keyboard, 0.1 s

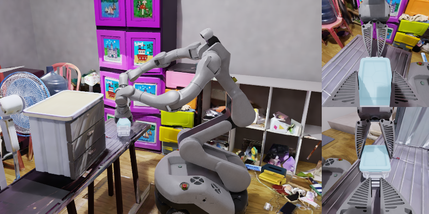R -263 792 1917, 6 71 -70, -100 0 -9, 23. L -253 774 1833, -6 77 64, 100 0 9, 95. Base. Camera 862, 0 34 94, 100 0 0

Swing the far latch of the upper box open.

R> f3 w1 L> x9
